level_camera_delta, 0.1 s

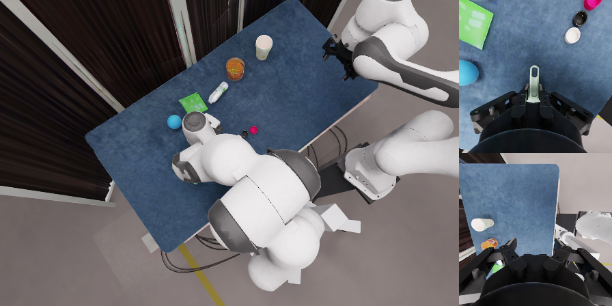R 361 829 496, 0 100 1, 62 1 -79, 85. L -100 1093 283, 0 100 0, 83 1 -55, 20. Camera 1144, 1 97 24, 100 -1 0

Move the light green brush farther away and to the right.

L498501529500500500480
